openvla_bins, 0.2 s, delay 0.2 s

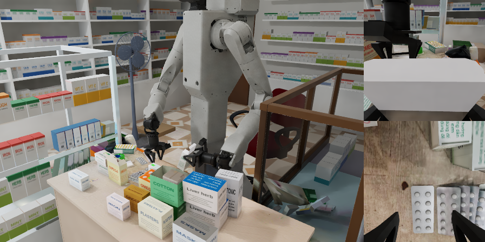R -138 215 1543, 14 96 24, -62 27 -74, 61. L 36 180 1504, -86 -12 50, 51 -30 81, 69. Base. Head 0 66. Camera 813, 0 -94 -34

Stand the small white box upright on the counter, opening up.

129 129 128 128 128 129 175 128 128 128 128 128 128 187 128 128 128 128 128
